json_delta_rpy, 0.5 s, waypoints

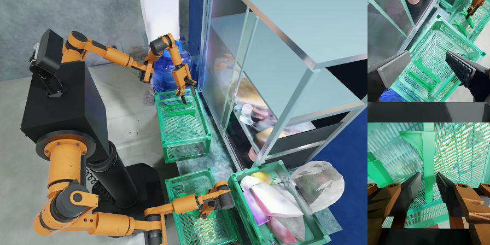R 431 -348 37, -22 -3 -98, -41 -90 12, 32. L 508 133 380, 21 -30 -93, -83 -56 -1, 68. Camera 271 -599 1195, 16 58 -80, 96 -27 0

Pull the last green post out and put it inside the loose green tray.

{"right": {"position": {"x": 6.8, "y": 2.3, "z": 93.7}, "grip": 0.48}, "left": {"position": {"x": 0.0, "y": 0.0, "z": 0.2}, "rotation": {"roll": 0.1, "pitch": 0.1, "yaw": 0.0}, "grip": 0.96}}
